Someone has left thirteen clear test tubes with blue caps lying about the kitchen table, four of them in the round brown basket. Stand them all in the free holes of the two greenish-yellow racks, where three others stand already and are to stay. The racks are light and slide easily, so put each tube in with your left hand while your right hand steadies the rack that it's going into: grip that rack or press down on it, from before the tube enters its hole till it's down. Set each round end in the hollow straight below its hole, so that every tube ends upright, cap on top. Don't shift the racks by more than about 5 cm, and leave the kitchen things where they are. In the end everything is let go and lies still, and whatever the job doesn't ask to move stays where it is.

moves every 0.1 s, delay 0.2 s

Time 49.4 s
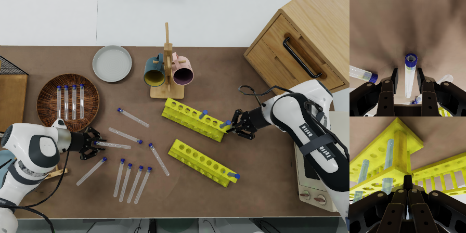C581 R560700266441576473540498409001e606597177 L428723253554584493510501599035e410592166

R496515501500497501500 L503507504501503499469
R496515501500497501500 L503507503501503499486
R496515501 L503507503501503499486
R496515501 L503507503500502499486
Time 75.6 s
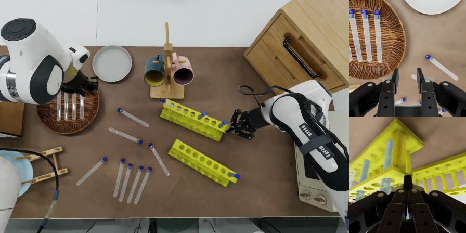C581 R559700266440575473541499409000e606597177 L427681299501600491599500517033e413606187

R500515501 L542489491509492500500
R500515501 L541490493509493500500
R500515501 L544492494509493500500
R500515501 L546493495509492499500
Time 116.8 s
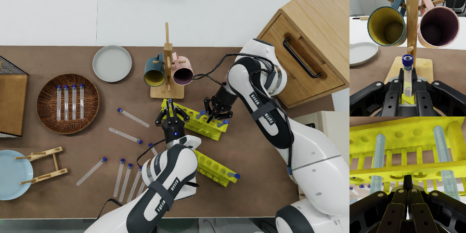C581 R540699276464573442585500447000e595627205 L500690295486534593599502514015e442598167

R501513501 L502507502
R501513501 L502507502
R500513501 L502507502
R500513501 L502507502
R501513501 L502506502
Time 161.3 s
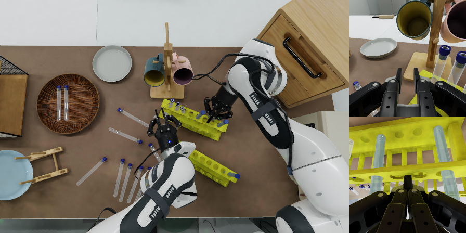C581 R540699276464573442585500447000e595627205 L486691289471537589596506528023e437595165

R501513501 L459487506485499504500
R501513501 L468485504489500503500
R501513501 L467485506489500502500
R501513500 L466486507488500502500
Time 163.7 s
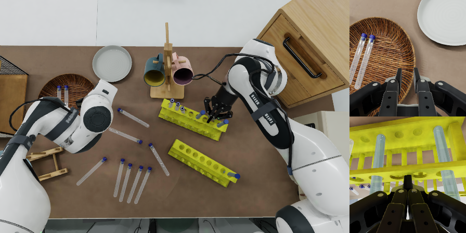C581 R540699276464573442585500447000e595627205 L418703304464586536592525531023e418597176

R501513501 L469497517486503494500
R501513501 L478495515489503495500
R501513501 L476496516488504494500
R501513501 L475497515486504493500
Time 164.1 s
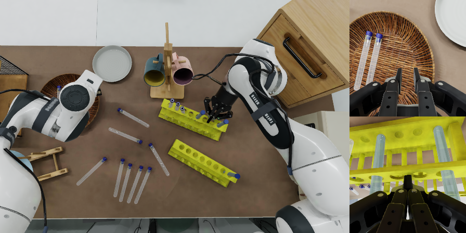C581 R540699276464573442585500447000e595627205 L406706307468592524592524530023e414601181

R501513500 L472498514484504491500
R501513501 L470498515484505489500
R501513501 L472499515484506487500
R501513500 L475499515484506486500
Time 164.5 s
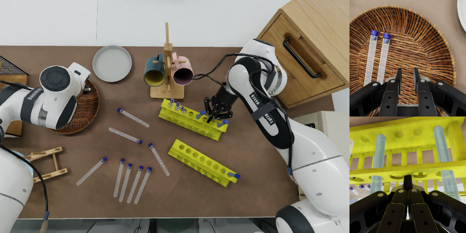C581 R540699276464573442585500447000e595627205 L397710307474596510594523527023e409607188

R501513500 L479498515485507485500
R501513500 L483496515486508485500
R501513500 L491492515491508487500
R501513501 L493491514492508487500
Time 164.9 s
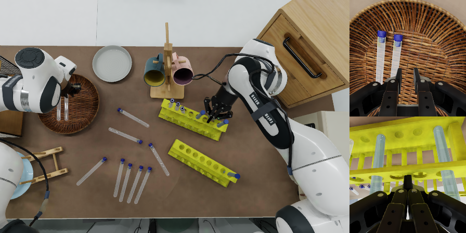C581 R540699276464573442585500447000e595627205 L388714307484598493596517522023e404616196

R501513500 L496489512493508488500
R501513501 L496487511493508488500
R501513501 L498486512496507490500
R501513501 L497486511497506490500
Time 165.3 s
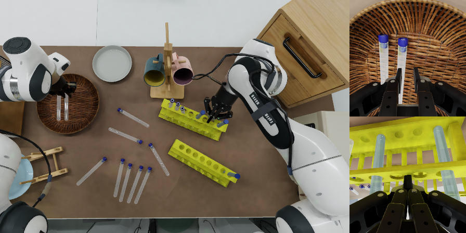C581 R540699276464573442585500447000e595627205 L385717308491598483598511517023e400625201

R501513501 L497486510497506490500
R501513501 L497485509497507490500
R501513500 L496485509498506490500
R501513501 L496486509500506491500
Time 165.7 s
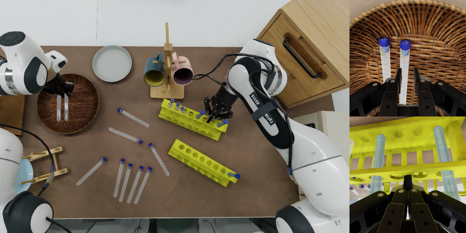C581 R540699276464573442585500447000e595627205 L383718308495597478599508514023e399633205

R501513501 L498485509501505492500
R501513501 L500484508502504493500
R501513500 L502482507502504494500
R501513500 L503481506502504494500
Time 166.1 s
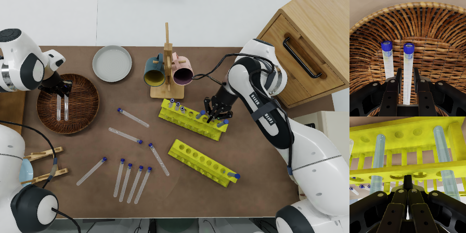C581 R540699276464573442585500447000e595627205 L381719309498597475599505512023e398638208

R501513501 L503480505502504494500
R501513501 L503480505502504494500
R501513501 L501483504502503495500
R501513501 L500489503502502497500
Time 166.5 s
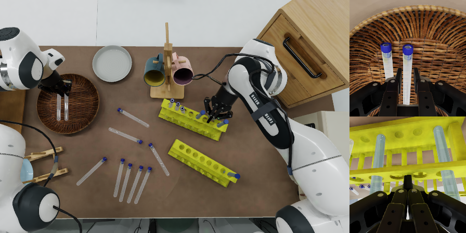C581 R540699276464573442585500447000e595627205 L382717310500597476599503511023e398640208

R501513500 L500496501
R501513501
R501513501 L502502499
R501513501 L501502499
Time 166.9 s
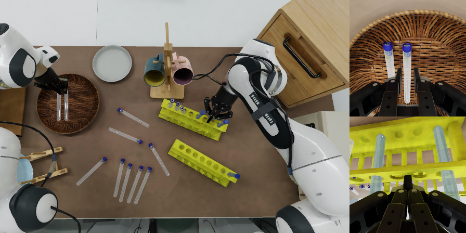C581 R540699276464573442585500447000e595627205 L382714311503597478600499509023e397640208

R501513501 L501502499
R501513500
R501513500
R501513501
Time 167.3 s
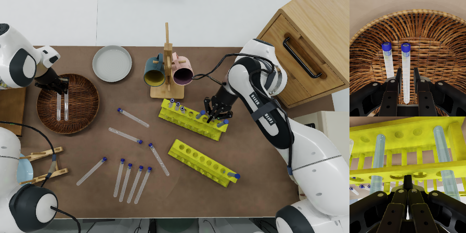C581 R540699276464573442585500447000e595627205 L382714310503597477600499509023e397640208

R501513501
R501513501 L499498501
R501513501 L499498501
R501513501 L499498500
R501513501 L499498500
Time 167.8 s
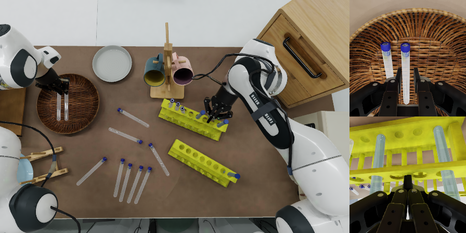C581 R540699276464573442585500447000e595627205 L382715310503597477600499509023e397640208

R501513501 L499498499
R501513500 L499499499
R501513501
R501513500
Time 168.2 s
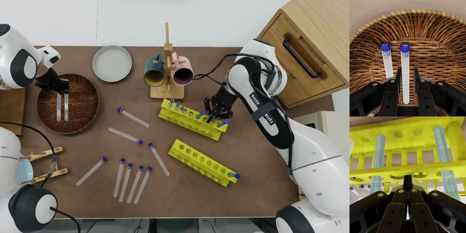C581 R540699276464573442585500447000e595627205 L382714310503597478600499508023e397639208

R501513500 L498501500
R501513501
R501513501
R501513501
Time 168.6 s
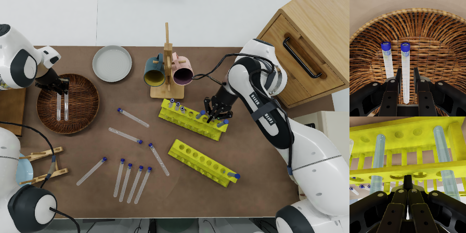C581 R540699276464573442585500447000e595627205 L382714310502597478600500509023e397639208

R501513500
R501513501
R501513501 L500506500
R501513501 L499512500
R501513500 L499517500
R501513500 L499521500
R501513500 L500519500
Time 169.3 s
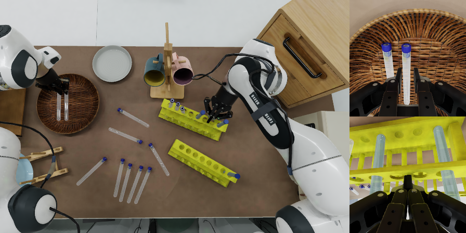C581 R540699276464573442585500447000e595627205 L382716310502597478600500509023e397639208

R501513501 L500517500
R501513501 L500514501
R501513501 L499512501
R501513500 L499510502
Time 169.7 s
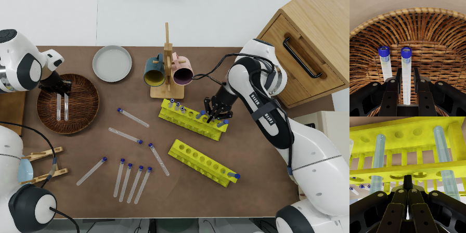C581 R540699276464573442585500447000e595627205 L382721310502597477600500509023e397639208

R501513500 L499509502
R501513501 L499507502500500499478
R501513501 L499506502500500499478
R501513501 L500505502500500499480
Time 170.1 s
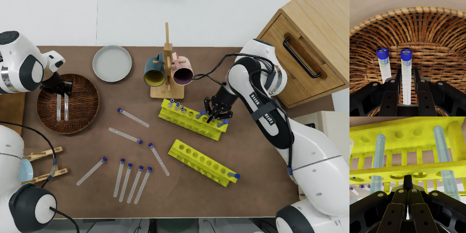C581 R540699276464573442585500447000e595627205 L382722310502597477600500509021e397639208

R501513501 L501505502500500499486
R501513500 L503496502500500499486
R501513501 L505486503500500499486
R501513501 L511472502
R501513501 L518458500
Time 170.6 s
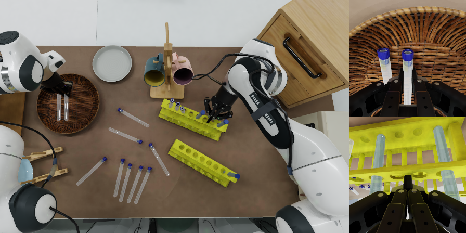C581 R540699276464573442585500447000e595627205 L381722310501597478600501509015e397639208

R501513500 L530445494501499500490
R501513501 L540436490502497501490
R501513501 L550434483504495503490
R501513500 L555435476506494505490
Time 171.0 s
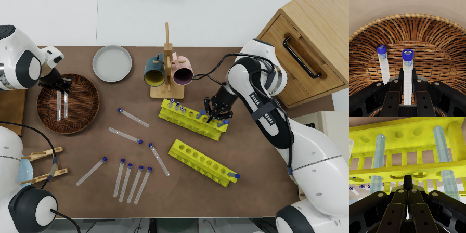C581 R540699276464573442585500447000e595627205 L387711312501598481600501510015e400634206

R501513500 L559441472508493506490
R501513501 L561447469510493507490
R501513500 L562453467511493508490
R501513501 L562457466511494508490
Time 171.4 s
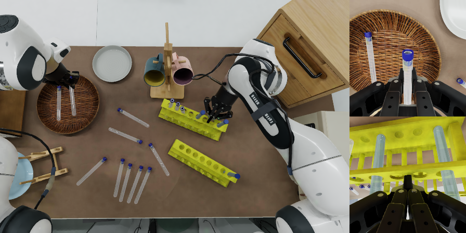C581 R540699276464573442585500447000e595627205 L404693311497599490599505516015e406618198

R501513500 L554465467511496508490
R501513500 L546470470510497508490
R501513501 L539475474509498507490
R501513500 L525483480507499506490
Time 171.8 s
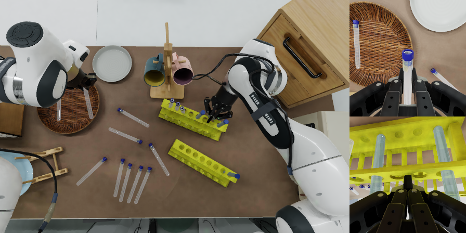C581 R540699276464573442585500447000e595627205 L423681305491600501597508522015e413605186

R501513500 L525484483507499506490
R501513500 L528483485508499506490
R501513501 L535480485509500506490
R501513501 L529482487507500505490
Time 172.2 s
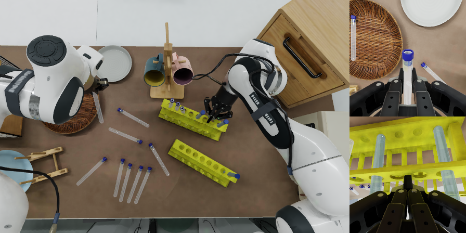C581 R540699276464573442585500447000e595627205 L432676301487599507596511524015e417599178

R501513501 L530481486508501505490
R501513501 L531481487509501505490
R501513501 L536480486510501505490
R501513501 L529484487508501504490
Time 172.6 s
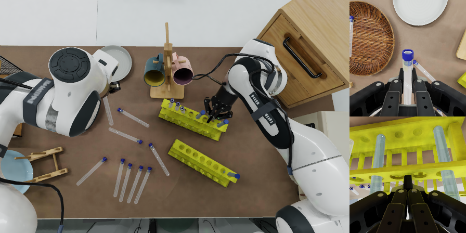C581 R540699276464573442585500447000e595627205 L443672298484598514596512525015e420596173

R501513500 L531483487508501505490
R501513500 L532483488509501505490
R501513500 L537482488510502505490
R501513501 L542482487511503505490
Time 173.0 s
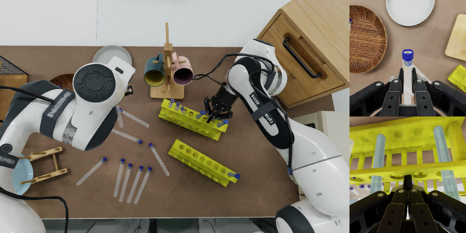C581 R540699276464573442585500447000e595627205 L453668295481596521596514525015e423594169

R501513501 L544481486512503505490
R501513501 L540482487512503504490
R501513501 L540483487512504504490
R501513500 L540484488513504504490
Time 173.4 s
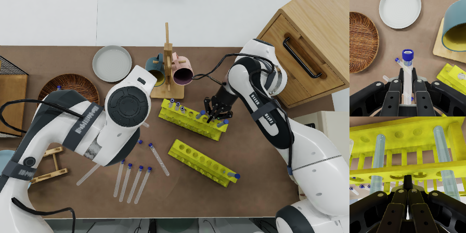C581 R540699276464573442585500447000e595627205 L467664292478592531596515523015e426592165

R501513500 L535486489512504503490
R501513501 L537486489513505503490
R501513501 L539486489514506503490
R501513500 L532488491512505502490
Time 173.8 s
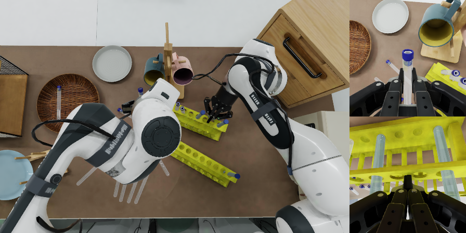C581 R540699276464573442585500447000e595627205 L479660289478588542597515521015e428591161

R501513500 L535489490513506502490
R501513501 L537488491514507501490
R501513501 L528490493512506501490
R501513501 L531491491513507501490
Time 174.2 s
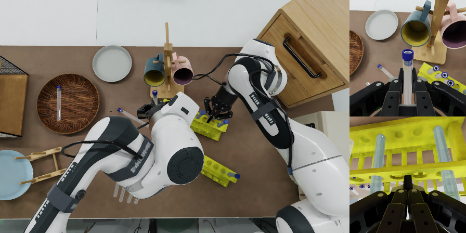C581 R540699276464573442585500447000e595627205 L491658287479582554598514516015e430591159

R501513501 L533491492515508501490
R501513501 L537492492518510500490
R501513501 L540494491519511499490
R501513500 L538497492519512498490
